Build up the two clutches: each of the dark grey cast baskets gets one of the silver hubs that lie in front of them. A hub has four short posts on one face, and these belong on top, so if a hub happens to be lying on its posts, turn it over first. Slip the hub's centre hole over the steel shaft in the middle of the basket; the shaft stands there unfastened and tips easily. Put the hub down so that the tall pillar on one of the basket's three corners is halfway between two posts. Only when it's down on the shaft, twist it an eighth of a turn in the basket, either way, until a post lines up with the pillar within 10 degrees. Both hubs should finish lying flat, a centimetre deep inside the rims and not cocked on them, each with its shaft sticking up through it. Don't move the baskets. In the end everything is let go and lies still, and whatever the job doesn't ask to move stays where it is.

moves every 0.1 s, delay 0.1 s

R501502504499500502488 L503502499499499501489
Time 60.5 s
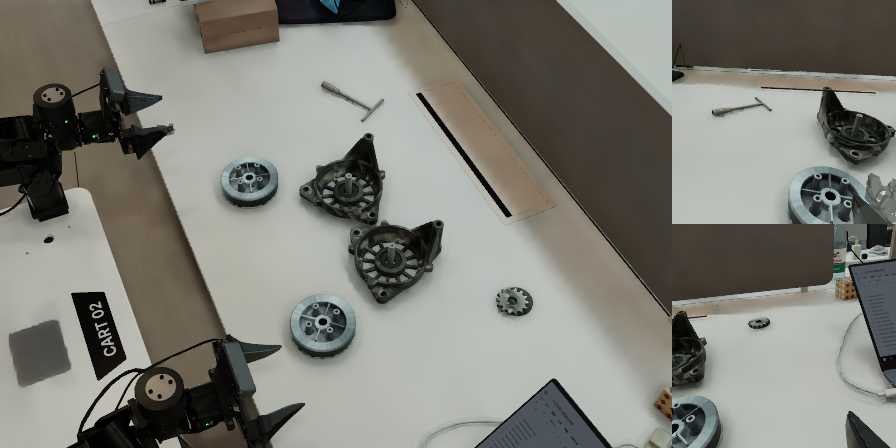C552 R487753387593509537536510407090 L426751518594510534534493406090

R502504508498499503488 L506503498498498503489
R504504518496499506493 L513505497496495505493
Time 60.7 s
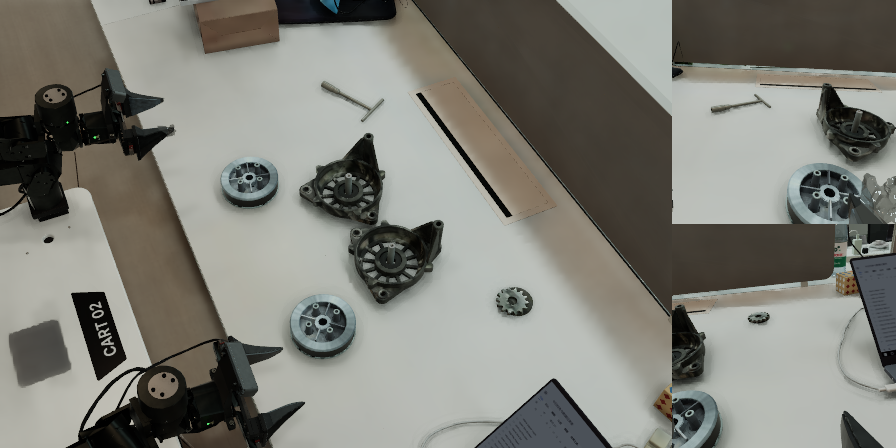C552 R487757389591516537537508407079 L428754516593516534535493407080

R506503525495498508500 L519504496494492507500
R507503530495498509500 L523504496493489507500
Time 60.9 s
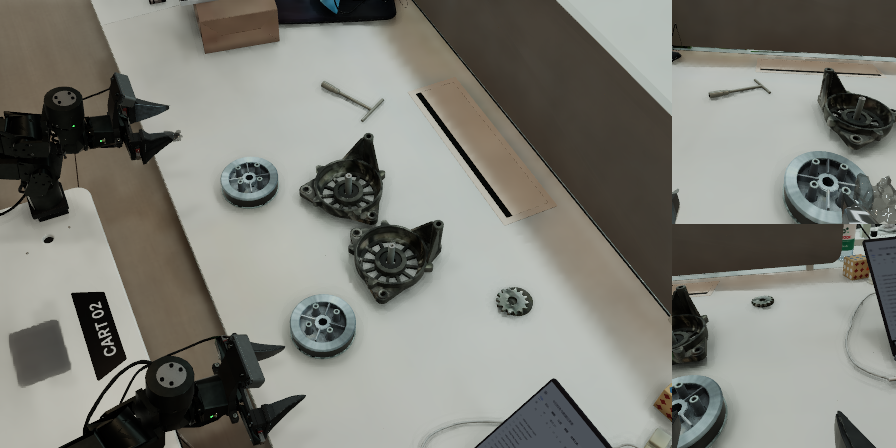C552 R487759393589523539538506408078 L431757515591523535538493408079

R509504532495499510500 L524503496492488507500
R507502525496499508500 L519501498494490504500
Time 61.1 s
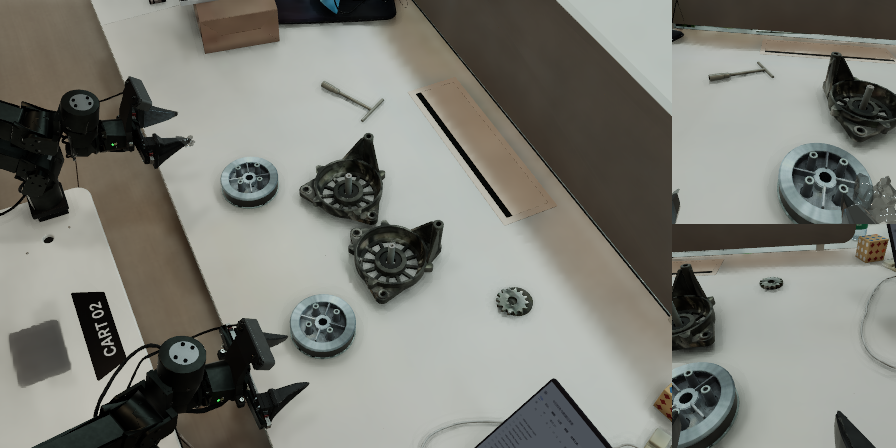C552 R489761399587532539539504408078 L435758514586531540544493411079

R507503526496499508500 L519503497493490505500
R508507530495498511500 L522507495492489507500
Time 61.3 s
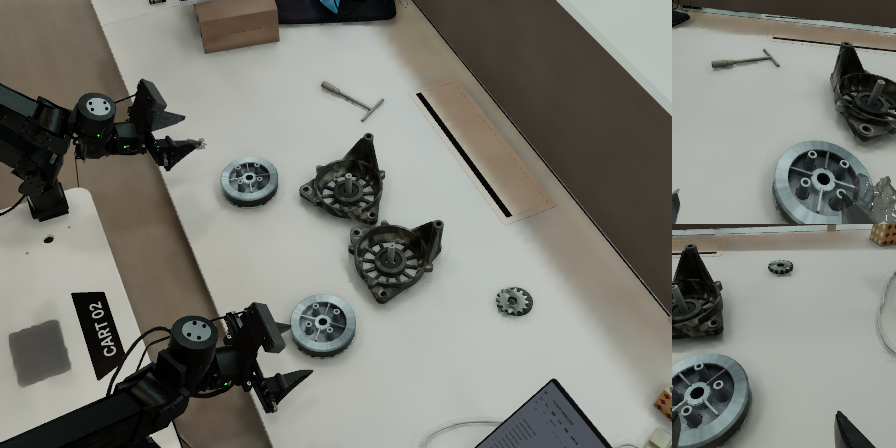C552 R490762404584538538540503408078 L438759513582536544550492414079

R506507526495499510500 L519507496493491507500
R505508526495499510500 L518510496493490508500
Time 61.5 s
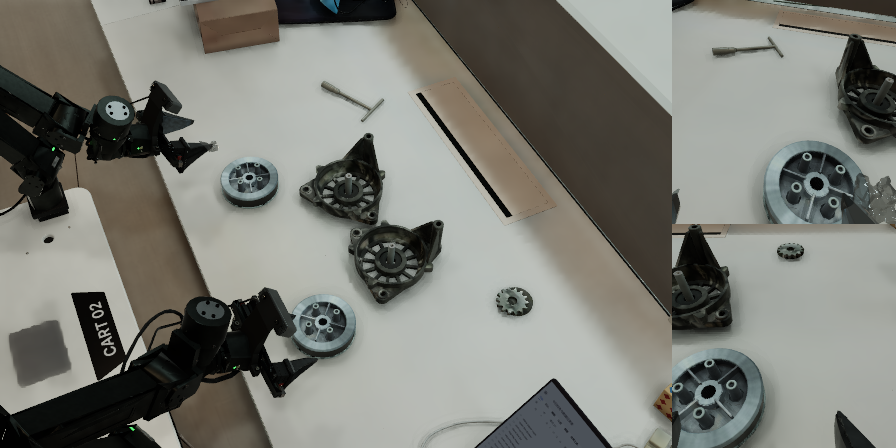C552 R491764410580546538541503409078 L443761512578542546555491417079

R506513530493498512500 L522512495492489510500
R505510523494498510500 L517510495494491508500
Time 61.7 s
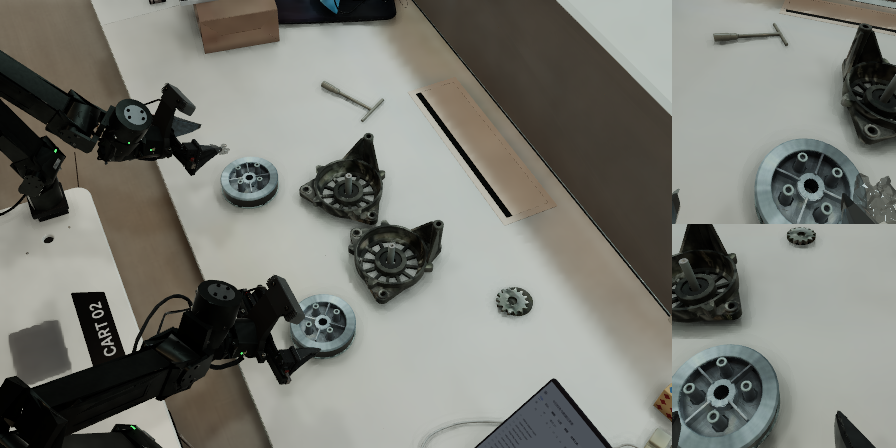C552 R493767416575555536543501410078 L448764510571551549561491421079

R503512521494498512500 L514512496494490509500
R503515521493497513500 L515514496493489511500
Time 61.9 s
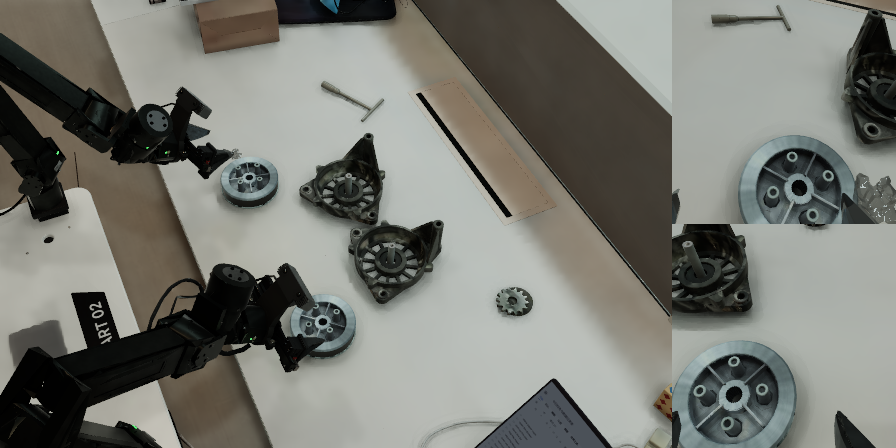C552 R494769419572560535543500410078 L451765509566555550564492424079

R501513517494497511500 L512511497494491509500
R500511511495498509500 L507512498494492509500
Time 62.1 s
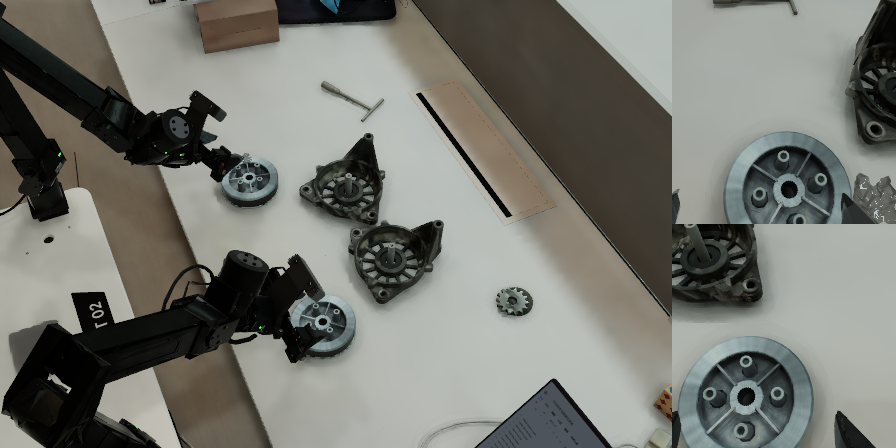C552 R494772423566567534546500411078 L454767509560562551569493428079

R500510509495499508500 L507513498494492509500
R500509508496499507500 L507513497494493509500
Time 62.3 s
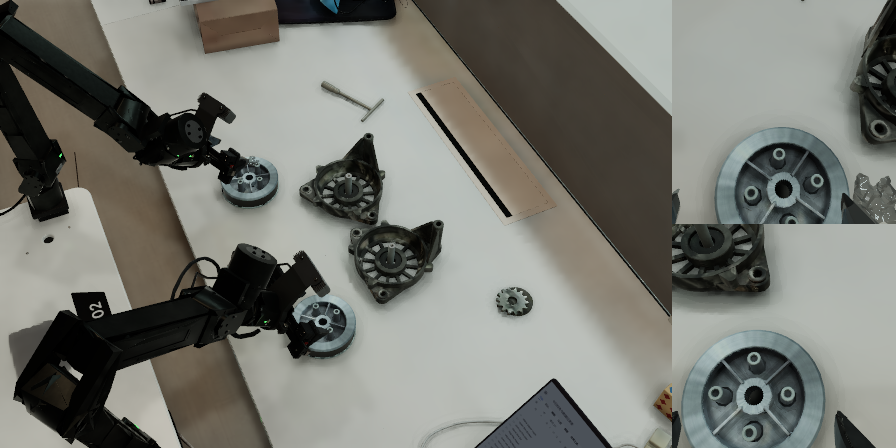C552 R494774425562571532546499411078 L456769508554567551573494432079

R500506505497499505500 L503509499496494506500
R500503504498499504500 L501507499497495505500
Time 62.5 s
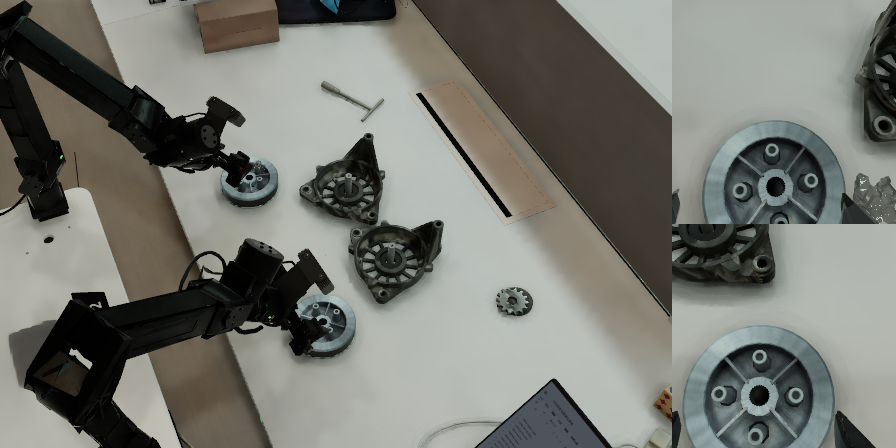C552 R494776426560574531547499412078 L457771507549570551575495434079

R500502502 L501507500497495505500
R500501502499500502500 L501508500497495506500
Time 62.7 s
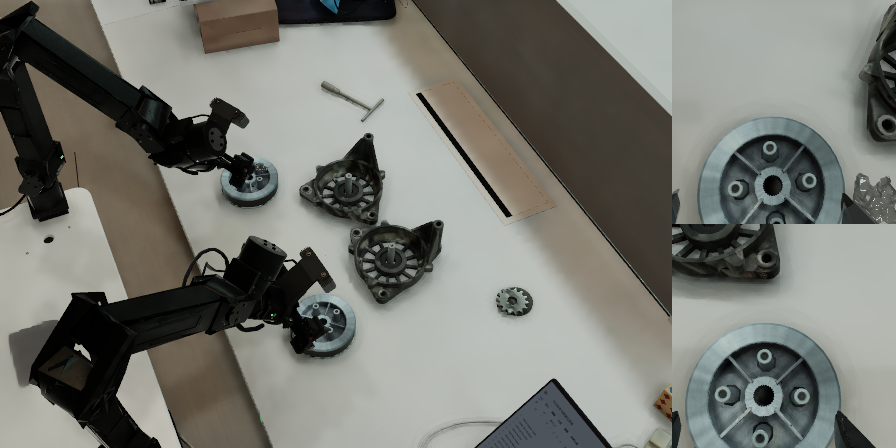C552 R494776426558575531548499412078 L458773507546573551577496436079

R500502502499500502500 L501508500497495506500
L500505500498497504500
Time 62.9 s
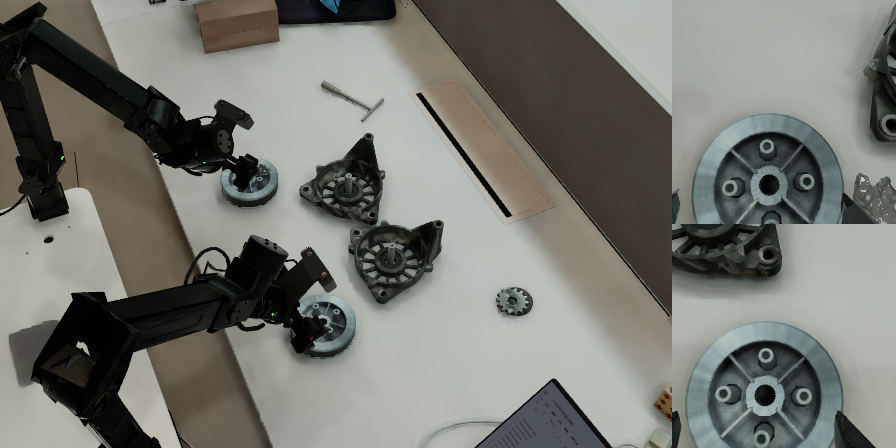C552 R494777427557576530548498412078 L459774507542575551579497439079

L499504500498497504500
L500505500498497504500
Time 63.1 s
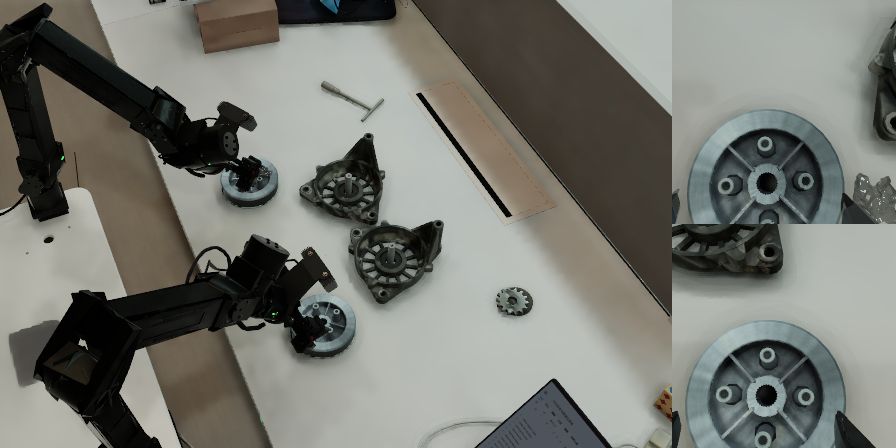C552 R494777427557577530548499412078 L459775506539577550580498440079

R500498501 L499504500499498503500
L498502501
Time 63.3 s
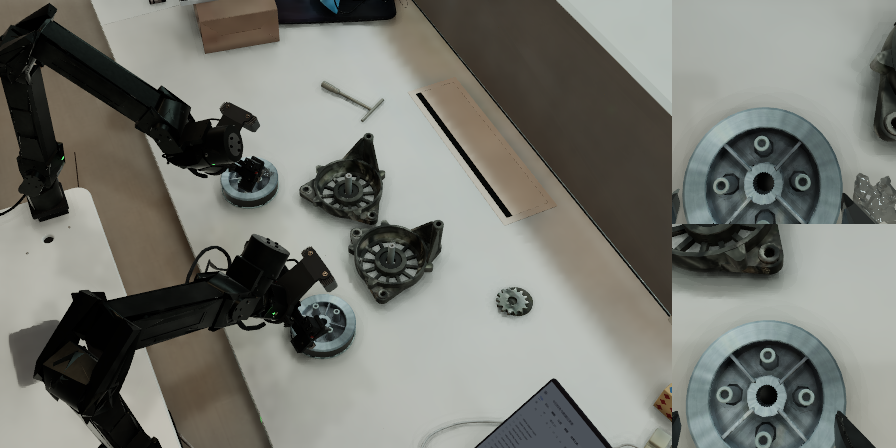C552 R494777427557577530548499412078 L459776506538578550581499441079

L498500501
hold
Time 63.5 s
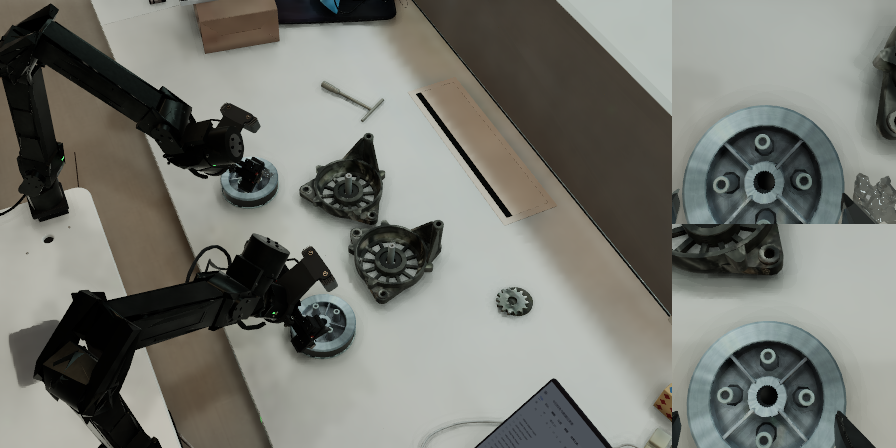C552 R494777427557577530548499412078 L459776506538578550581499441079

L498500501
L498500501
hold
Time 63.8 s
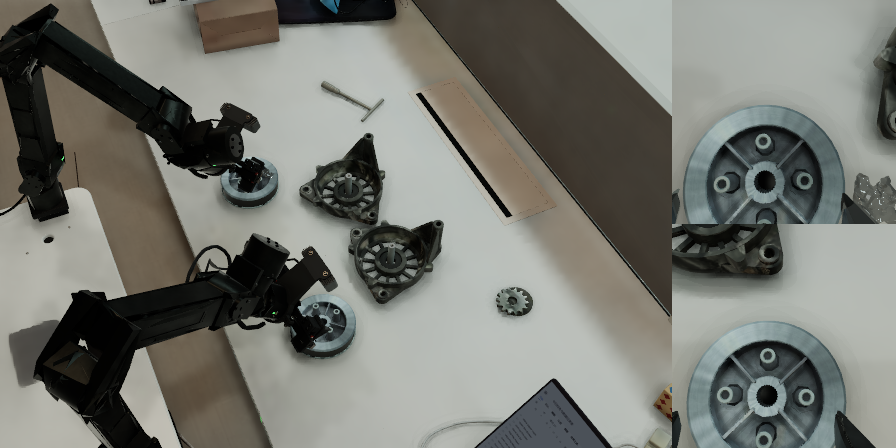C552 R494777427557577530548499412078 L459776506537578550581499441079

hold
hold
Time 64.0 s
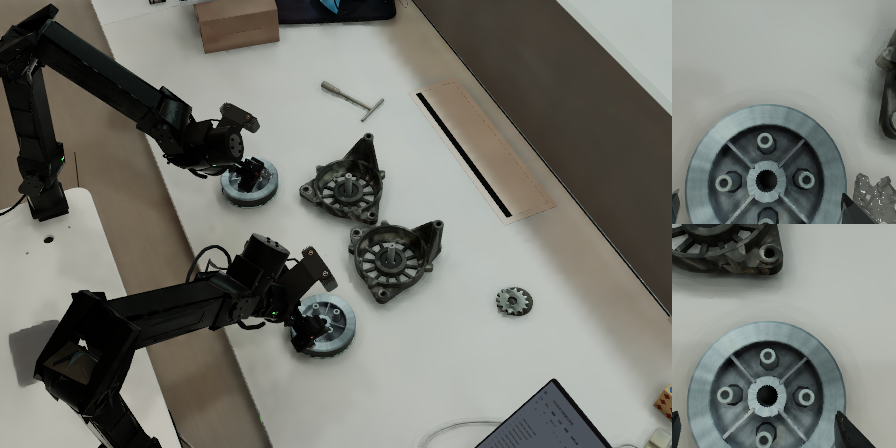C552 R494777427557577530548499412078 L459776506537578550581499441079

R503503501 L501503502500499500500
R505506502500501501500 L503506504500498500500
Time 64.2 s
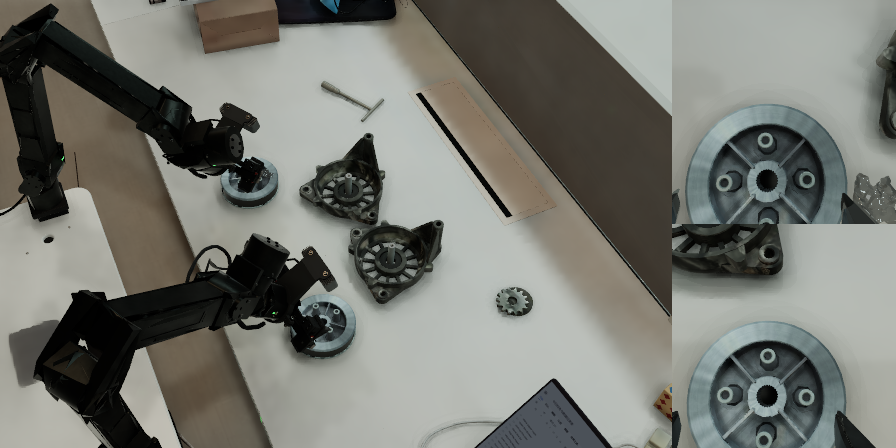C552 R494777427557577530548499412078 L459776506537578550581500441079

R507509503501501502500 L504510505
R507509504 L506510505500498500500
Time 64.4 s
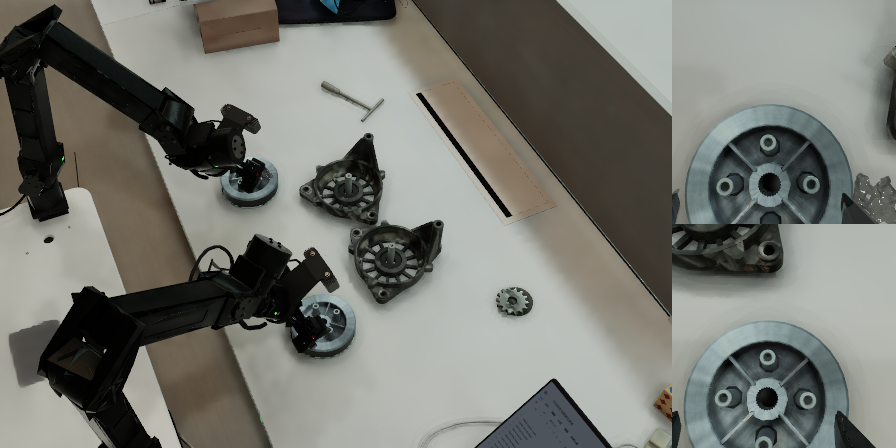C552 R496780427556578529547500412078 L460778508535578551582500443079

R506509504501502501500 L505510504
R504506503 L503507502
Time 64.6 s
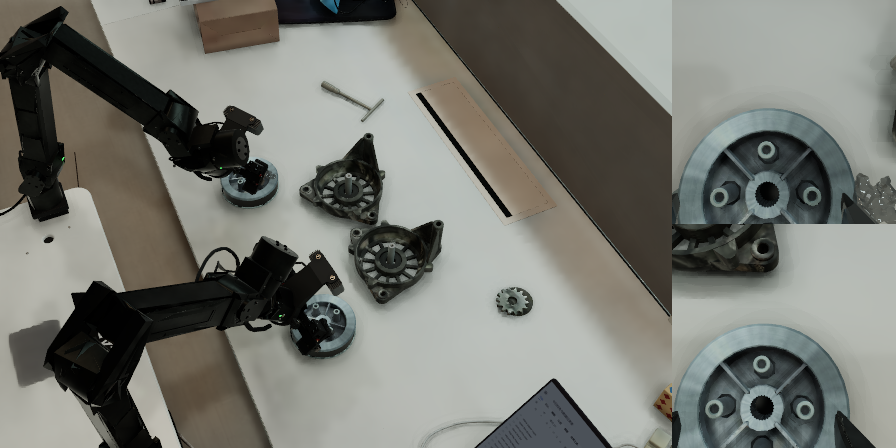C552 R497781427555578528545500411078 L460780508534578552583501444079

R503505502 L503505501
R503505502 L502507501
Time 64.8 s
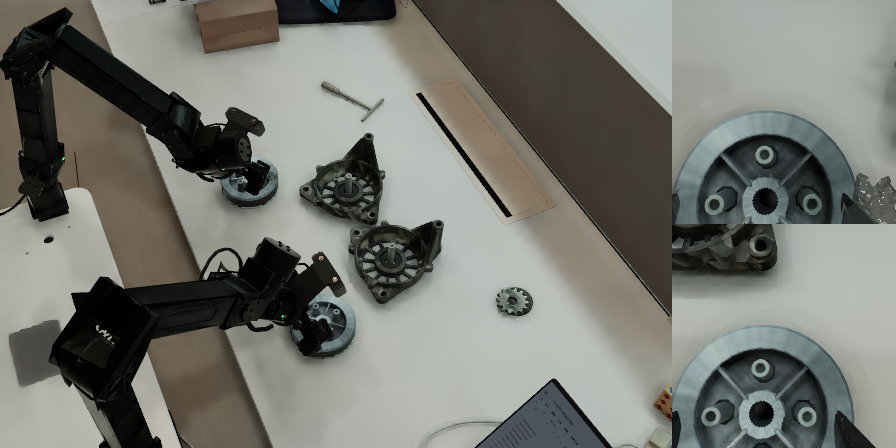C552 R497782428555578528545501411078 L461781509535578552583500444079

R503507502 L501509502
R502506501 L501507501
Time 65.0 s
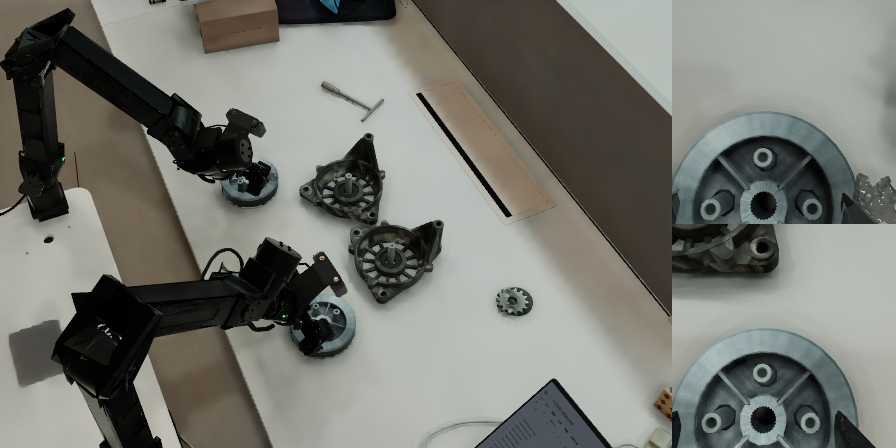C552 R497783428555578529545501411078 L461782509535578552583500444079

R501506500 L501505500
R501506500 L501505500
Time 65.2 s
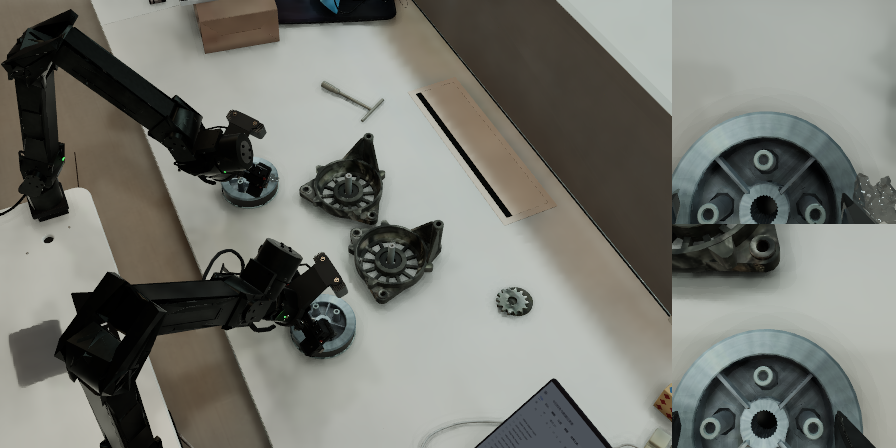C552 R497784429556578529545501411078 L461783509535578552583500444079

R500505500 L500505500
R500503500 L500503500
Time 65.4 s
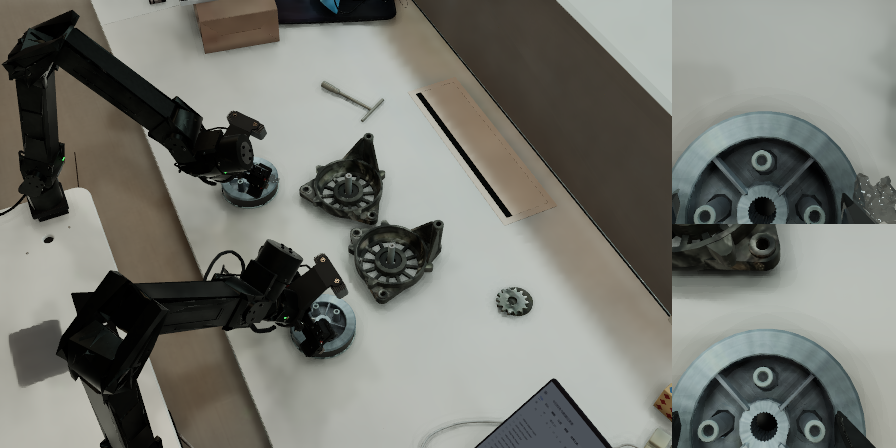C552 R498784429556578529545501411078 L461784509535578552583500444079

hold
hold
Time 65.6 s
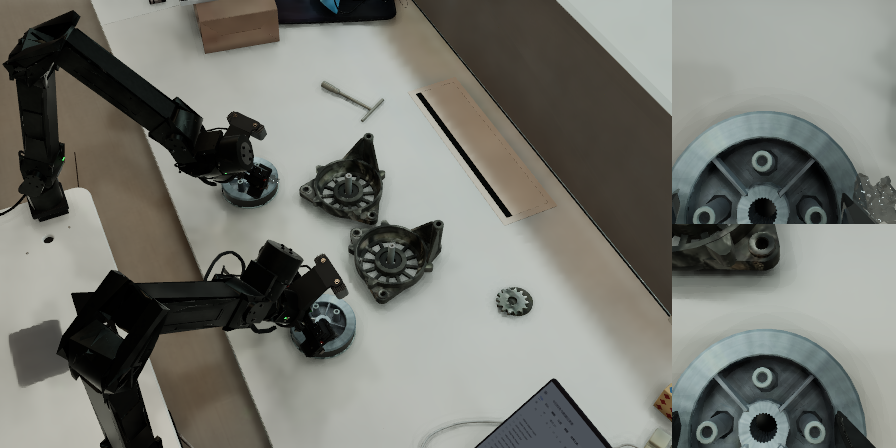C552 R498785429556578529545501411078 L461784509535578552583500444079

hold
hold
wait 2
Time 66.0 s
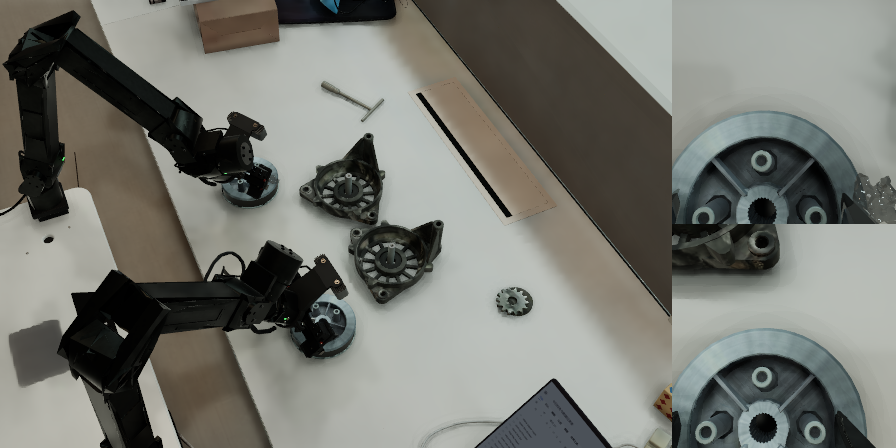C552 R498785429556578529545501411078 L461784509535578552583500444079

hold
R500500500500500500460 L500500500500500500460
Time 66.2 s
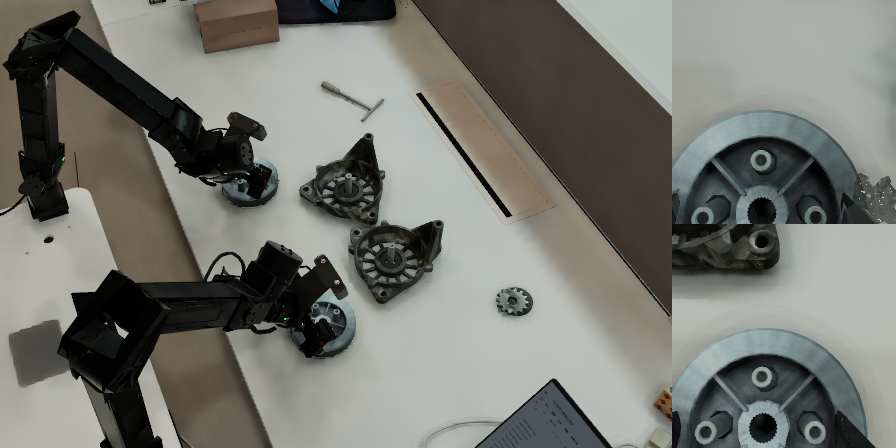C552 R498785429556578529545501411078 L461784509535578551583500444079

R500500500500500500460 L500500500500500500460
R500500500501500500460 L500500500500500500460
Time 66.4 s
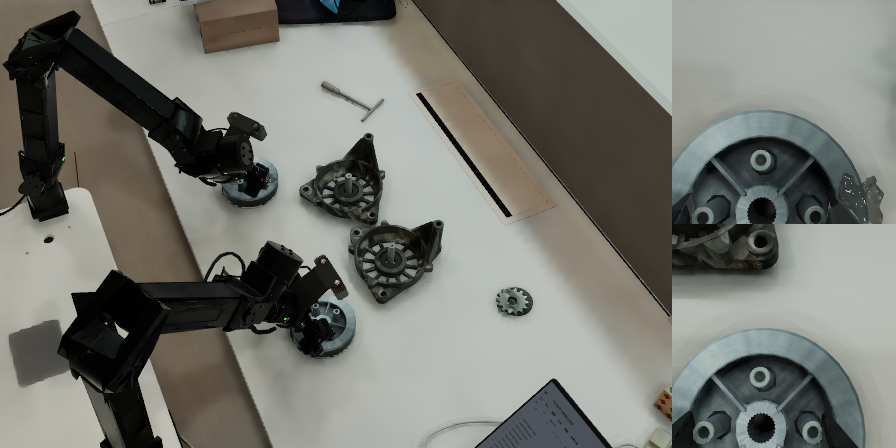C552 R498785428556578528545500411063 L461784509535578551583500444063

R500500500501500500460 L500500500500500500460
R499500500500500500460 L500500500500500500460
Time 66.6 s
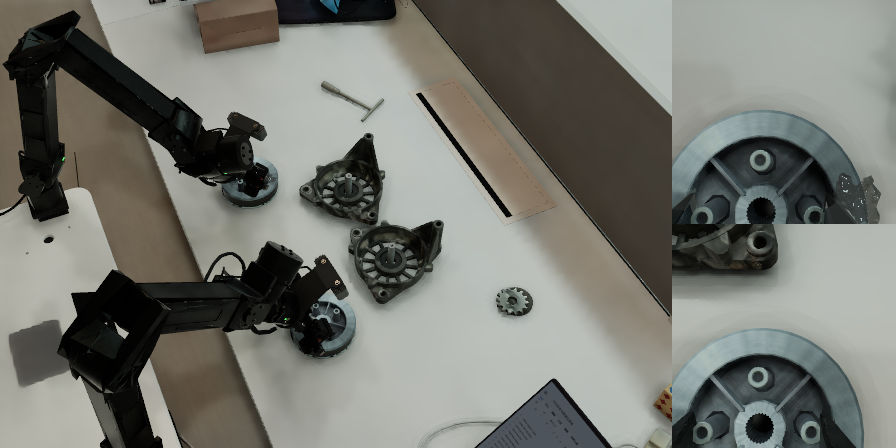C552 R498785429556578529545500411063 L461784509535578551583500444063

R499500500500500500460 L500500500500500500460
hold
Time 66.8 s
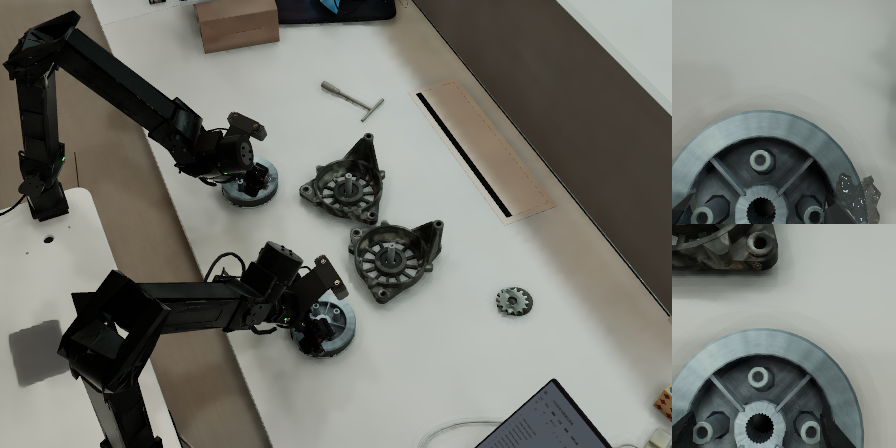C552 R498785429556578529545500411063 L461784509535578551583500444063

hold
R500498500500498500490 L501497500500502500490
R500495501500496500490 L501495500500504500490
R501488503500492500490 L504487499500509500490
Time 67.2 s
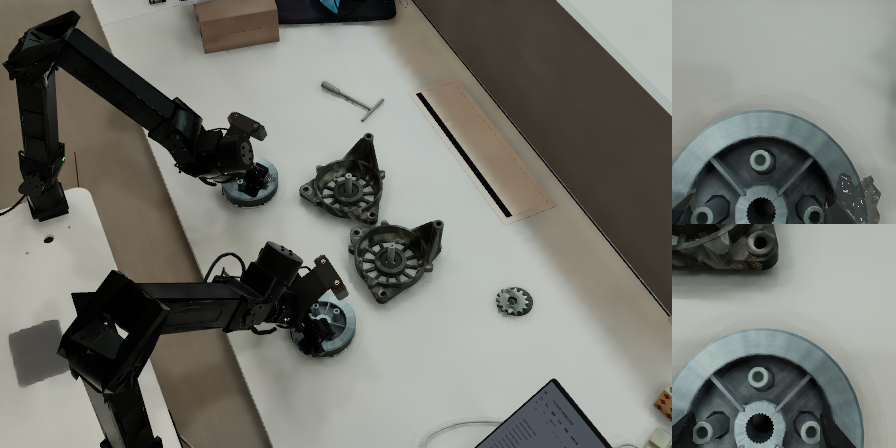C552 R498785428555578529546500411063 L461784509536579551582500442063

R502481505500488499490 L506480498501513500490
R506470510501484498490 L513469499502516498490
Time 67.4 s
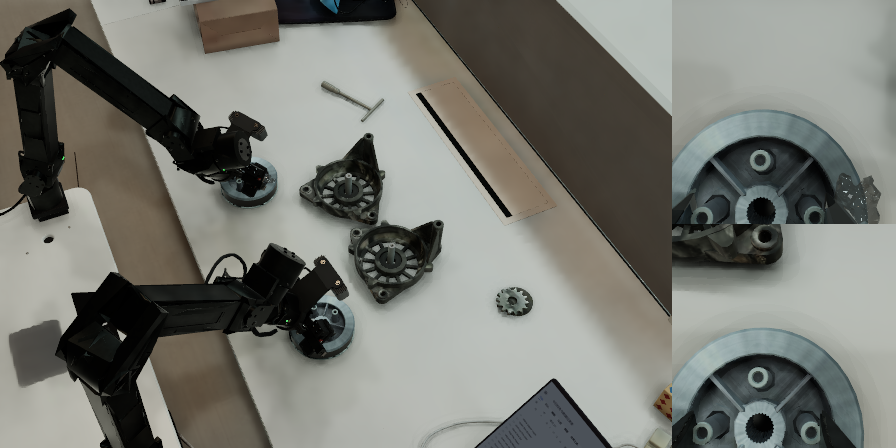C552 R497785427551580531552501414063 L461784508537581546576502435063

R513460515502481495490 L521459501503518495490
R520453524505479493490 L530455502503519493490
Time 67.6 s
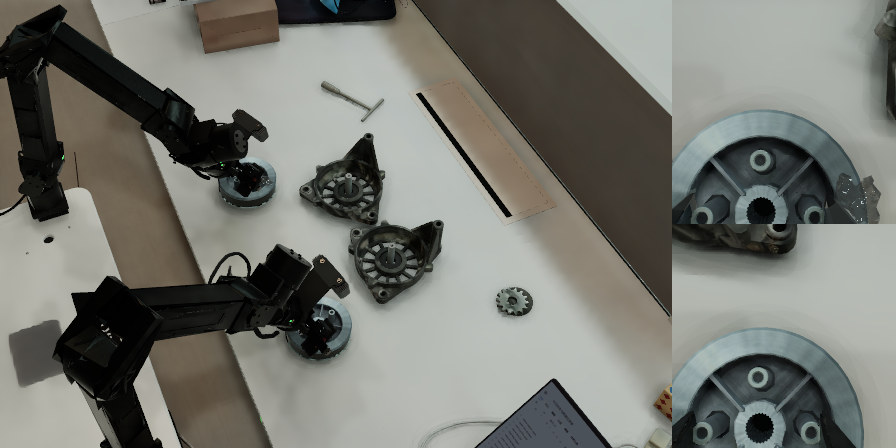C552 R496782428544582535561501421063 L462780508540582541568502427063

R524453528505479492490 L537455500503520493490
R524461529505480493490 L539461498502519493490
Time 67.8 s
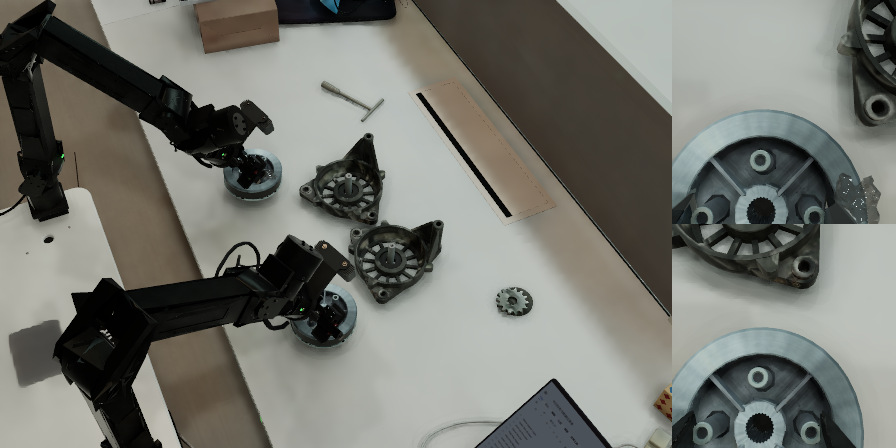C552 R500774432541581542570501429063 L467774507546582535558502419063

R521471526503483494490 L537468498502516493490
R517477523503485495490 L533475498502513494490
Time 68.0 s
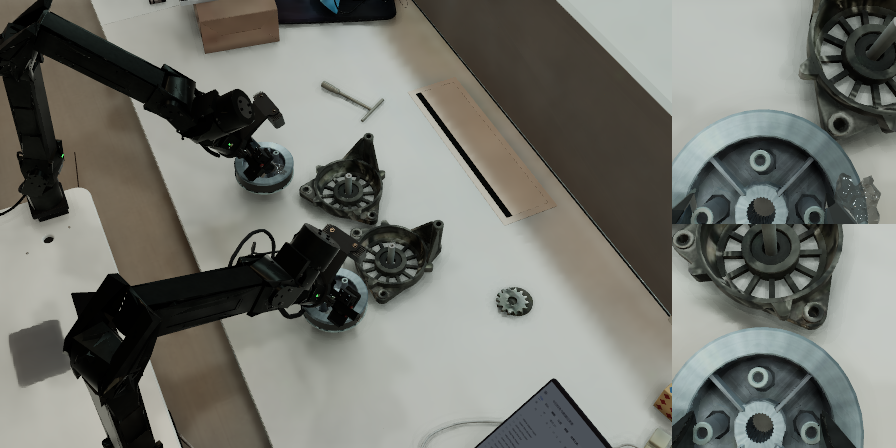C552 R504772435537581546577501436063 L472771507550582529549501413063

R512479518504490495490 L524480499502508494490
R512480518505492495490 L522479499501506493490
